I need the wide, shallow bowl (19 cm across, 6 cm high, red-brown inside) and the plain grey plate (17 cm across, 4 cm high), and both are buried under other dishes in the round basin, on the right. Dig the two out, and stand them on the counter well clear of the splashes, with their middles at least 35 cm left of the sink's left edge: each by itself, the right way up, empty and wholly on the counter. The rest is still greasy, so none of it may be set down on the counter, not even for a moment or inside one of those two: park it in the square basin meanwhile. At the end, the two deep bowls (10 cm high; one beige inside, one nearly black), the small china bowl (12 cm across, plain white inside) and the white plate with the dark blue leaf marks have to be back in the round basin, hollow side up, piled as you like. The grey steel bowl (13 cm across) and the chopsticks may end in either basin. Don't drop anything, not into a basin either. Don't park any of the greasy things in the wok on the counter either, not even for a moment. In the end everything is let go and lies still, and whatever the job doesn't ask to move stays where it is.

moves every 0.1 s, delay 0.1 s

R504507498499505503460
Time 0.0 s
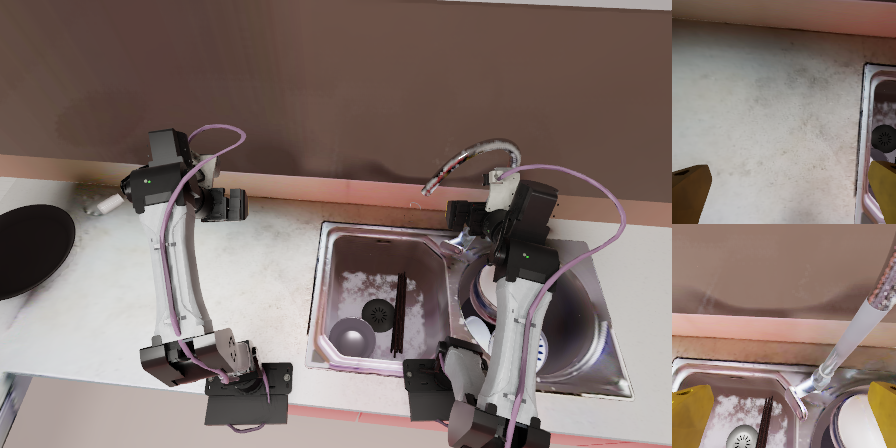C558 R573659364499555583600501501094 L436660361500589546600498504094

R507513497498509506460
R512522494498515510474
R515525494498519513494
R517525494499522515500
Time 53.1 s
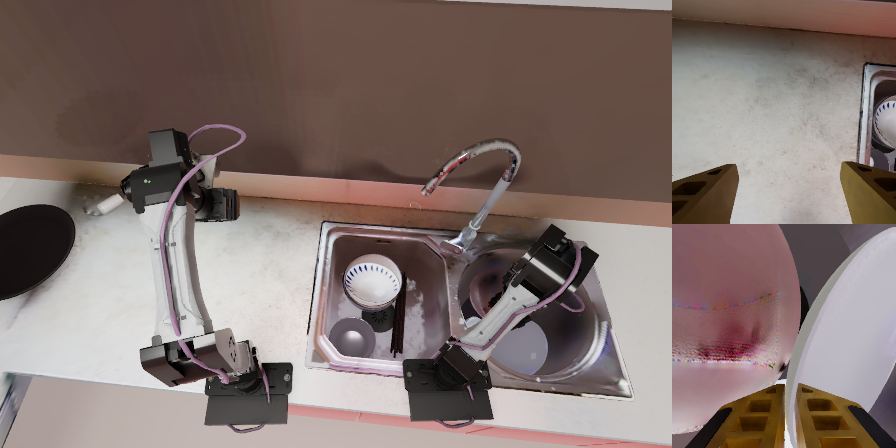C558 R621763336522597490534482408005 L436660361500589546600498504061

R487452507497488493496
R482453505494484492496
R485462499493487492496
R485463495492485490496
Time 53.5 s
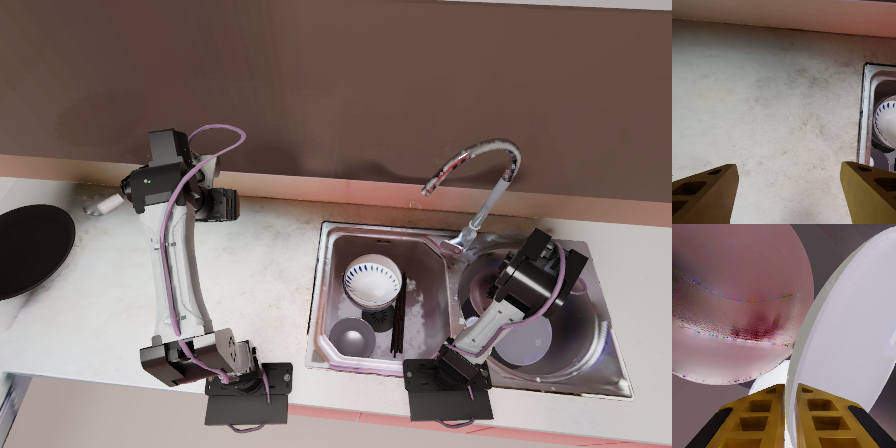C558 R616750340528596495546482413005 L436660361500589546600498504061

R483462493492484489496
R487467493493487490496
R487465495494485488496
R486465494493483487496
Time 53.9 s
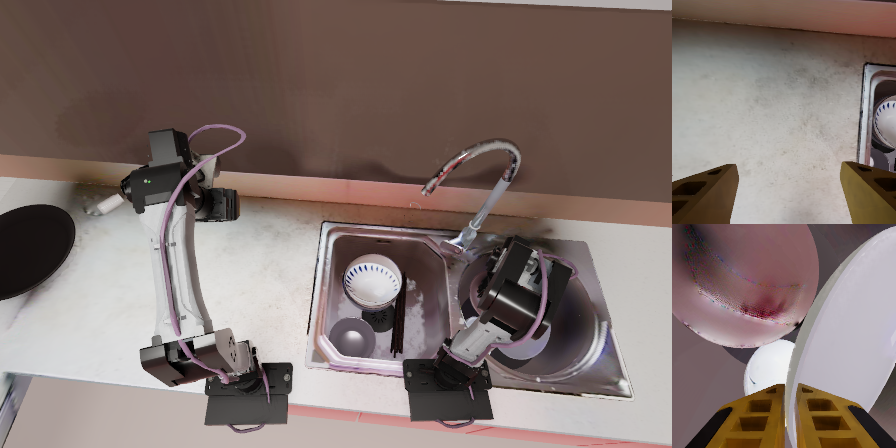C558 R609742340534594496559476423005 L436660361500589546600498504061

R480461493493479485496
R480459492493478485496
R482460491493479485496
R483463489492479485496
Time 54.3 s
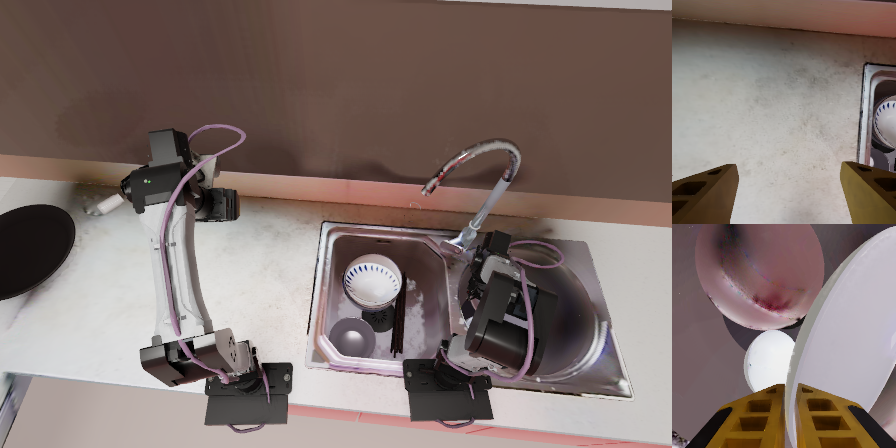C558 R601732340543590503573468440005 L436660361500589546600498504061

R482465488492479484496
R482466487493478484496
R484466487494478484496
R486466487495479485496
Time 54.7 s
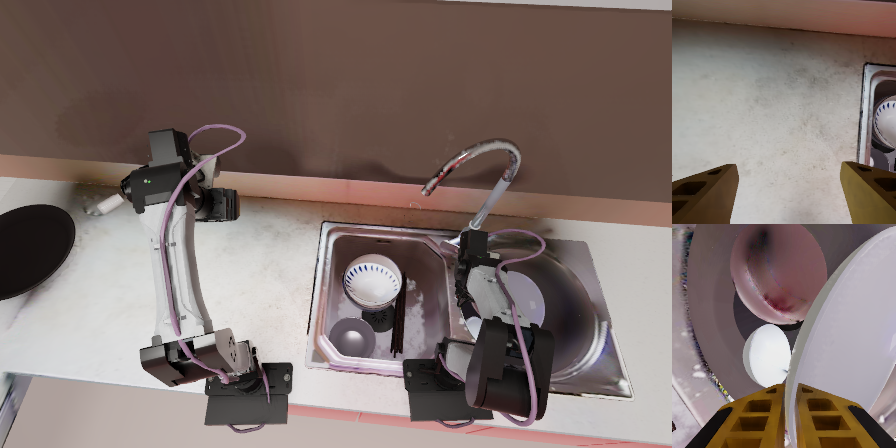C558 R592723339549586513583458463005 L436660361500589546600498504061

R487468488495479485496
R487468489496479485496
R487467491497479485496
R488465493499479485496
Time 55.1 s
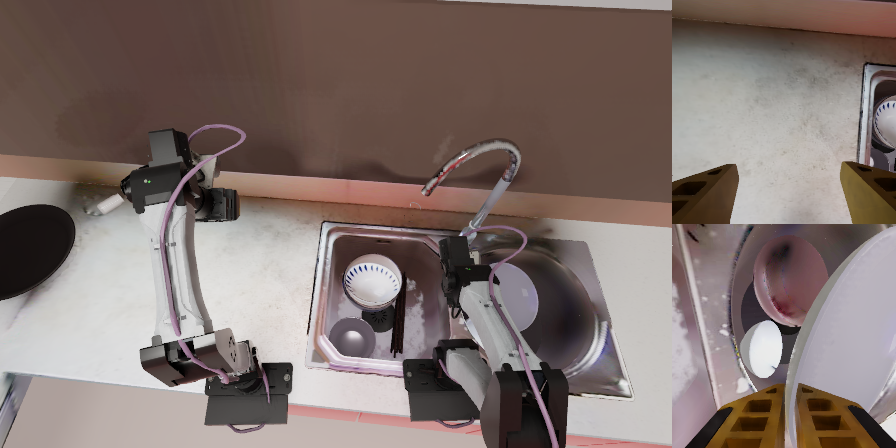C558 R584716336551583523586451489005 L436660361500589546600498504061

R489463495501479486496
R490462497502479486496
R491464497503479487496
R491466498503479488496
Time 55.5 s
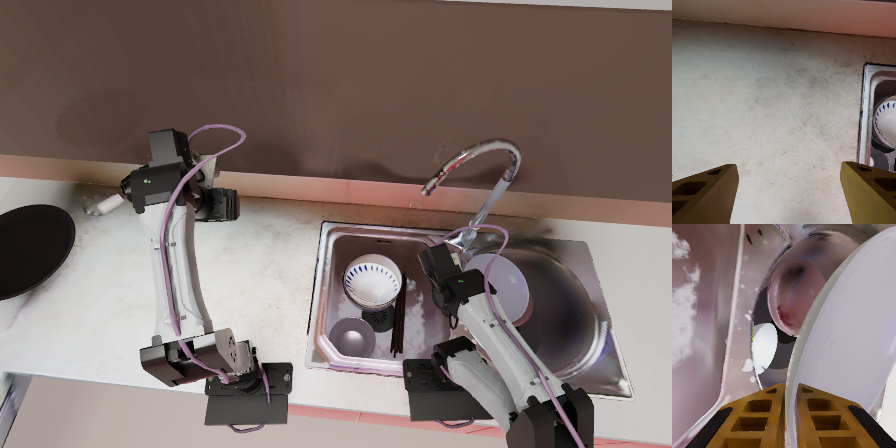C558 R576710334548581535582445515005 L436660361500589546600498504061

R491468498504478488496
R490468500505478489496
R489470501505478490496
R489471503506479491496
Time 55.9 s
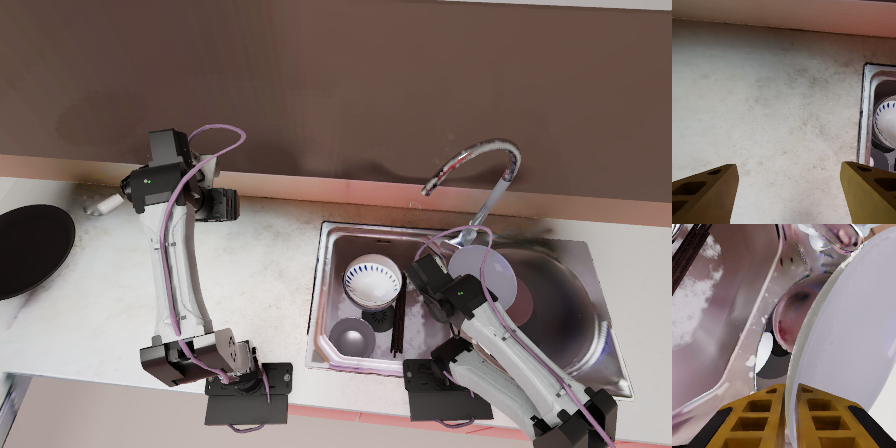C558 R569705333541579546571441539005 L436660361500589546600498504061

R489474505506479491496
R487476506507478492496
R485479509507478493496 L511510501497502496500
R483481511507477494496 L522519502494505492500
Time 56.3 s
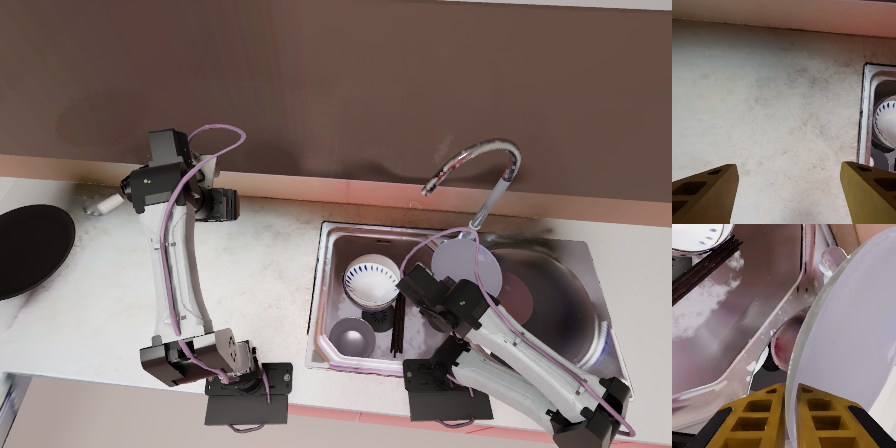C558 R563702332531578554555439557005 L436660361500589546600498503061

R482484513507479495496 L533528503491507488500
R479486515508480497496 L538531504489507485500
R480489515508483499496 L535528505490506486500
R478493515507483500496 L536528505490506485500
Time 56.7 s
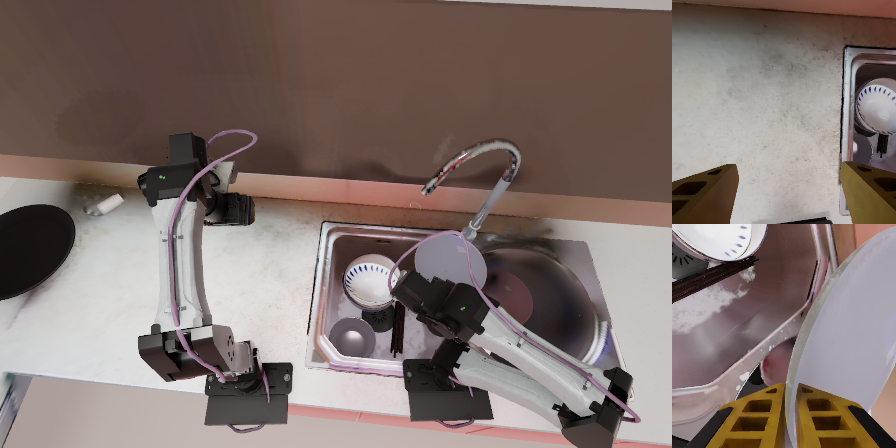C558 R557701333522577560536437569005 L445668362512592538599489496061

R477497515506482500496 L537528504490506485500
R477499514506483500496 L536526503490505486500
R474499515506482501496 L537527503490505485500
R472500516506481502496 L538527503489505485500
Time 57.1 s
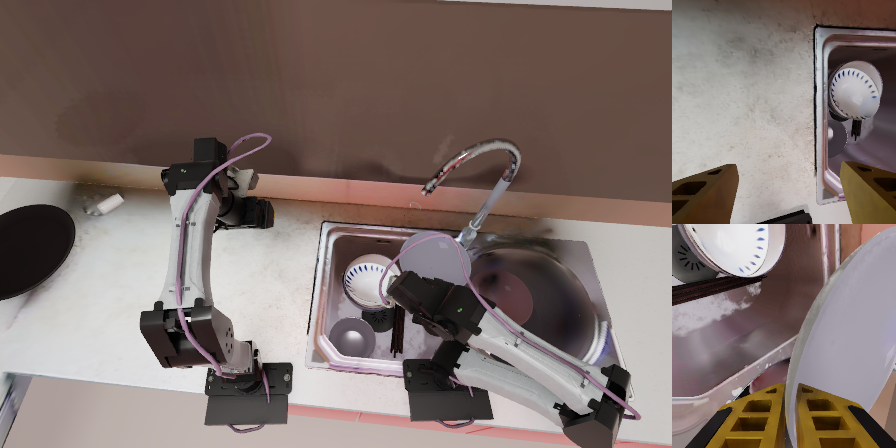C558 R552704335514578562520437575005 L455677363525593527597476491061

R472499516506482503496 L537526502490505485500
R471500517506482504496 L539527502489506485500
R469500518507482504496 L539527501489506485500
R470500519507483504496 L539527500489506485500
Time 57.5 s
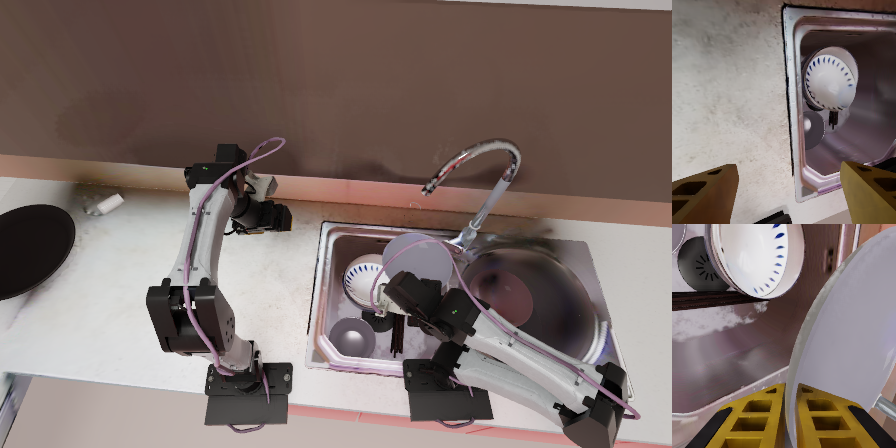C558 R546708336504579561503439579005 L465685364538591516592463488061

R469499519507483505496 L540528499488505485500
R468498520507483506496 L541528498488505485500
R467497520507482506496 L542528499488505485500
R472493518508487507496 L530520498491503488500
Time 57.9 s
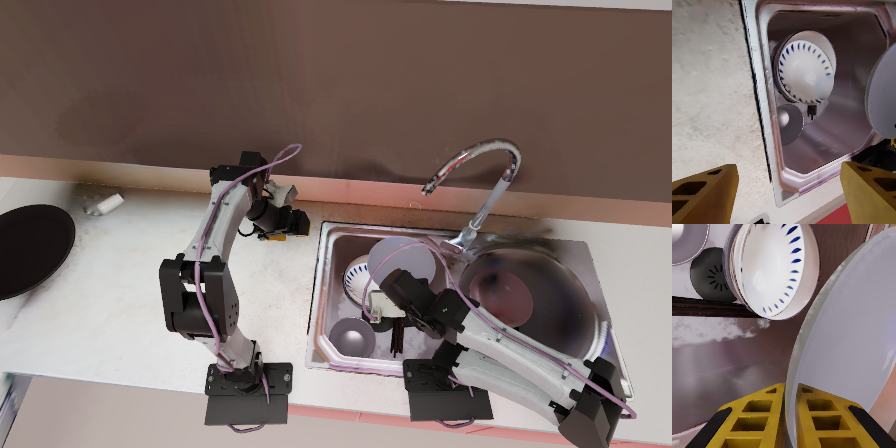C558 R541714338496581558486442580005 L476694365550587503586451486061

R472492518508487508496 L529520498492502489500
R471493519508486508496 L531522496492502490500
R469496520508484508496 L538528495491503489500
R473493518508487508496 L530523495492502491500
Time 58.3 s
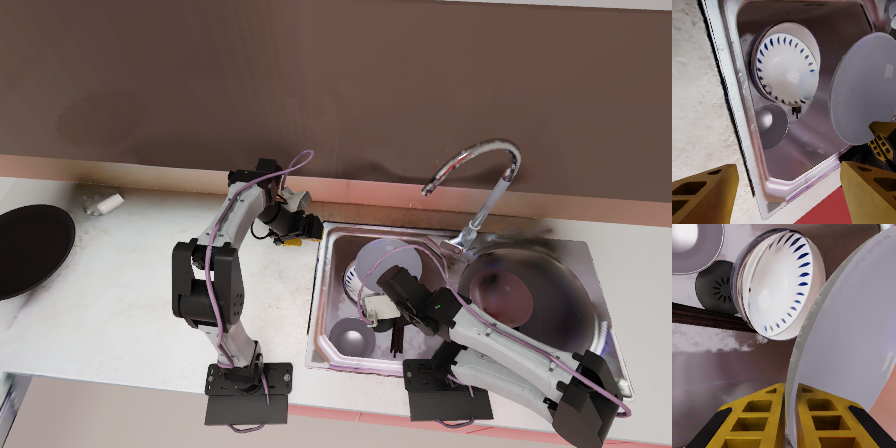C558 R536718339489583555474444579005 L485701365557582496581443486061

R473490518509488509496 L526522496494500493500
R473487518509489509496 L523519497496499495500
R474488518509490509496 L523521495496500496500
R476488517508492509496 L521520494495500496500
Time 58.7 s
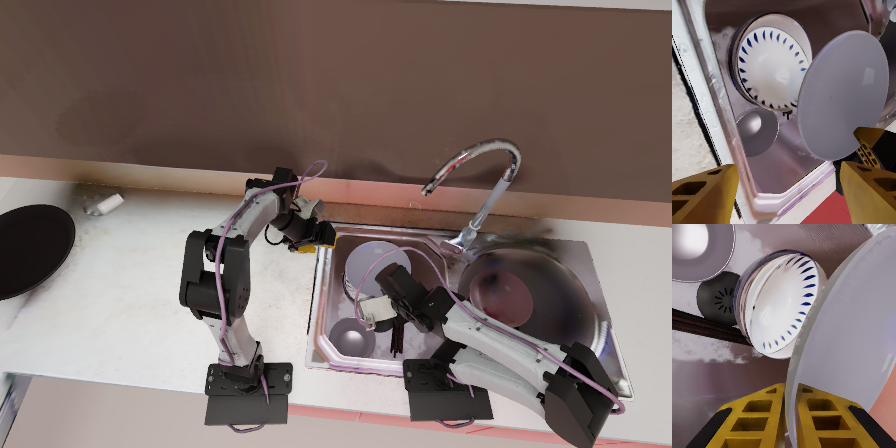C558 R532721340483584552464446576005 L492708364560579492578439486061

R479486516509494509496 L515516496496499496500
R482483515509496510496 L513513496496498497500
R484482514509498510496 L512511496496499497500
R486481514509500509496 L511511495496499498500
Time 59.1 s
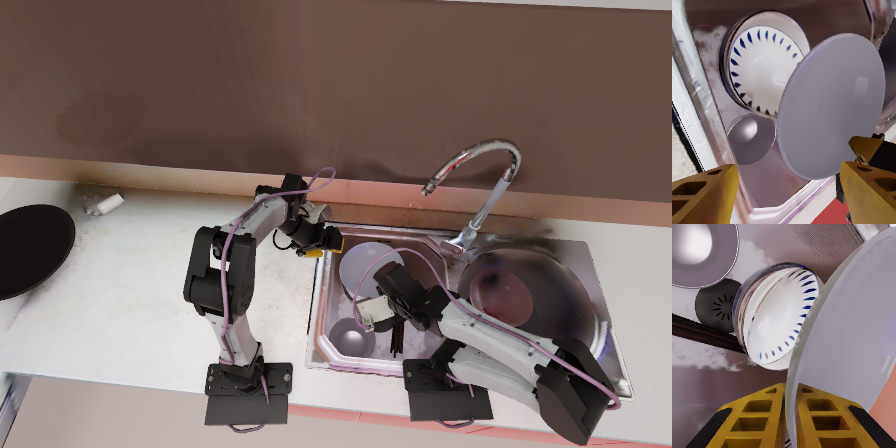C558 R530723341480584550459446574005 L496713364562578492577438486061

R486481513508500509496 L510511494496499498500
R487482513508501509496 L509512493495499498500
R488482513508501509496 L509511493496500498500
R490484511507500507496 L509511494496500499500
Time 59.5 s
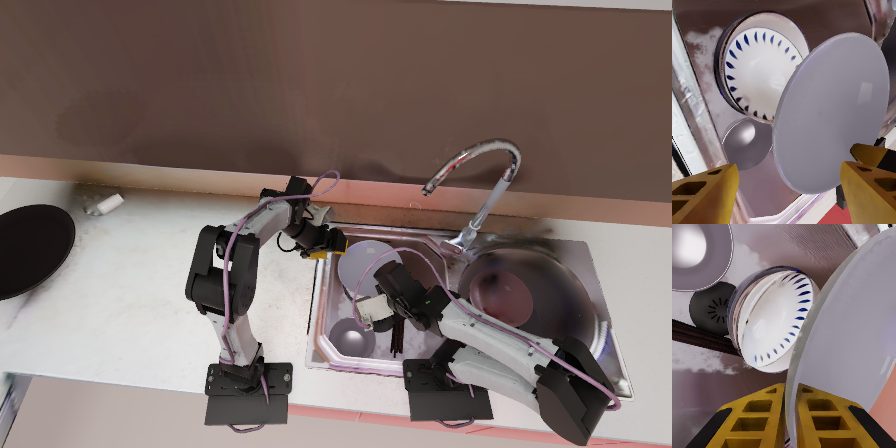C558 R529722342477582552460444572005 L499715364562578493577438487061

R492488508505500505496 L507509493496500499500
R495493505503500503496 L505507494495500499500
R498496503 L503506494495500499500
R499497501 L502506494495500499500
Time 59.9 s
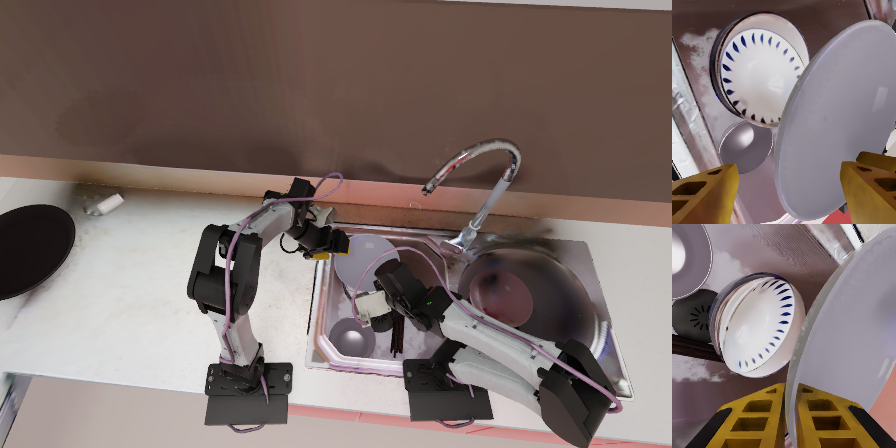C558 R527719344473579556463438569005 L500716364562578493577437486061

R499498501 L502504494495500499500
R499498500 L502504494496500499500
L502503494496500499500
L501502495497500499500
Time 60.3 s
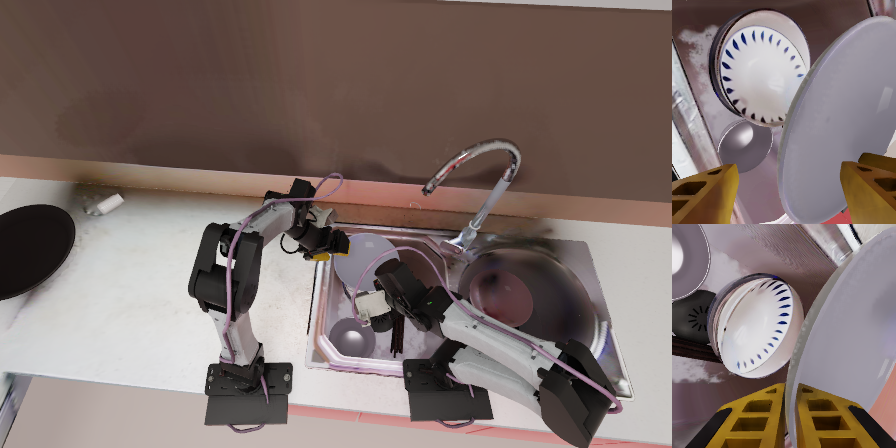C558 R526719344473578556463438569005 L500717364562578492577437487061

L501501496
L500501497
L500501497
L500501498
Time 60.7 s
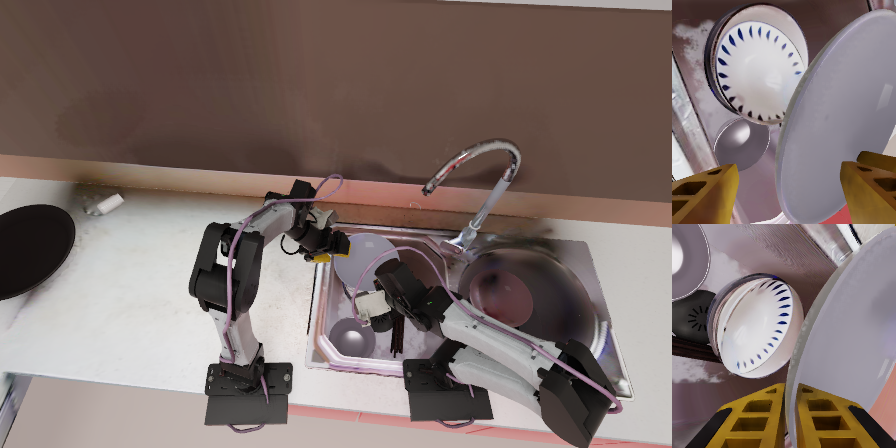C558 R526719344473578556463438569005 L501717363563577490576436489061

hold
hold
hold
hold
L500503500500500500460
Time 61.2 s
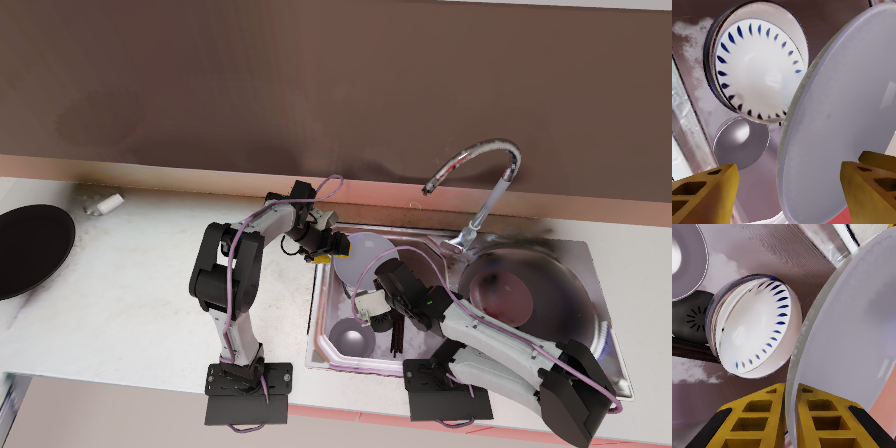C558 R526718344472578556464437569005 L501718363563577490576436489061

L500506500500500500460
L500506500500500500460
L500504502501500500478
L501501503502500500494
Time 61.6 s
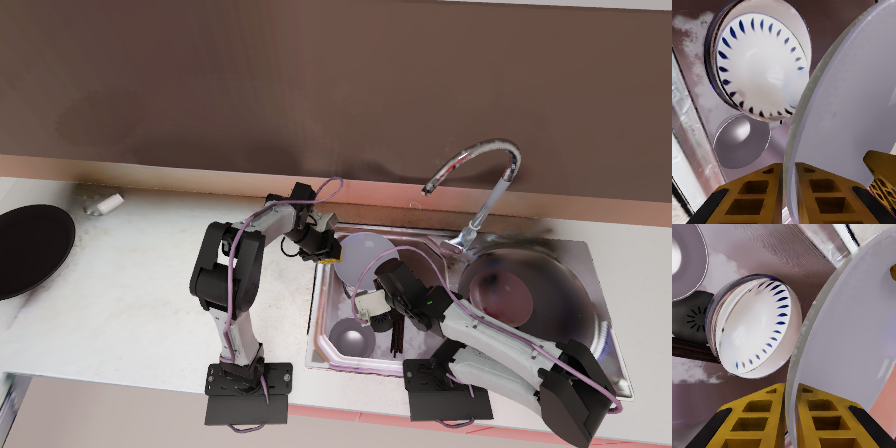C558 R526718344473578556464438569005 L501719362563577489576436490006

L501500503
L500500503
L500500503
L500500503
L500500503
L500500503
L500500503
L500500503
L500500503
L500500502
L500501502
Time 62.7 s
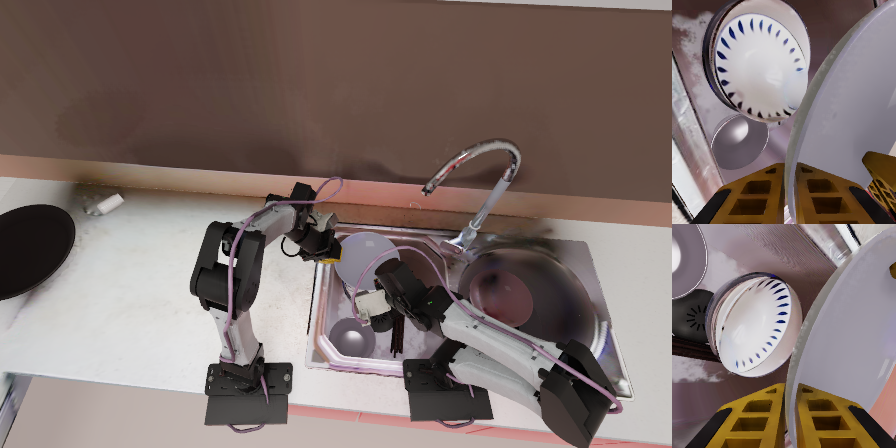C558 R527718344473578556464437569005 L501719362564576489576436491004

L499501502
L499501502
hold
R500501500499500501540
R499501500499500501540
